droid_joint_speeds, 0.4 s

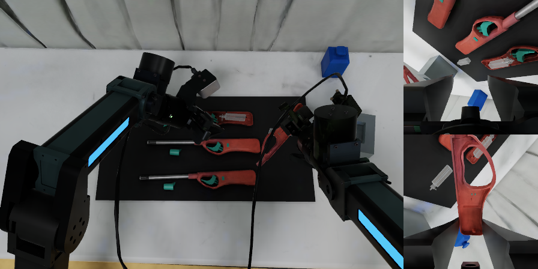R joints 10 103 53 6 -2 56, 450 -165 140, 69 16 -70, 47 65 60, 30. L joints -16 137 98 -31 43 21, 458 0 98, 6 -73 -69, 72 51 -47, 46. Camera 140 -6 853, 36 4 -93, 4 -100 -2

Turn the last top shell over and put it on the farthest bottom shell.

[0.51, 0.47, -0.32, 1.68, -0.11, 1.63, 0.77, 0.29, -0.15, -0.15, 0.11, 0.42, -1.41, 0.44]
